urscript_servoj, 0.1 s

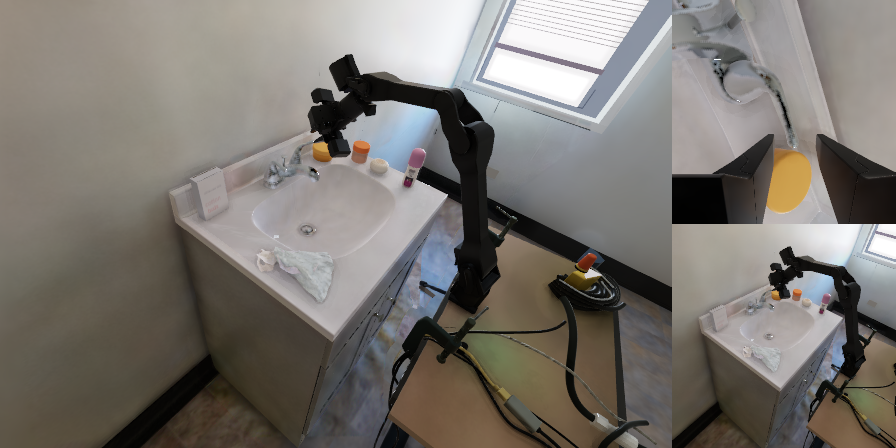R joints -12 120 108 -39 -8 -80, 545 -96 113, 64 0 -77, 72 -34 60, 28. Camera 70 576 519, 35 -66 -66, -80 -57 15
servoj([-0.2146, 2.0861, 1.8824, -0.6846, -0.1348, -1.3888])
rq_move(173)

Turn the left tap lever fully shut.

servoj([-0.1902, 2.0608, 1.8549, -0.6788, -0.1244, -1.2455])
